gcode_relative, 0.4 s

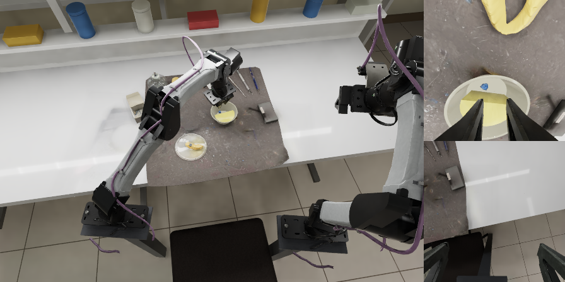R 270 -360 317, 46 -1 -89, -1 -100 0, 90. L 445 -1 64, 12 -10 -99, 61 -78 15, 23. Camera -176 5 872, 49 2 -87, 6 -100 1

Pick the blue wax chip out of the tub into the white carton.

T2 G91 G1 X0.3 Y-0.5 Z0.2 A0.2 B-0.1 C0.1 S22.3
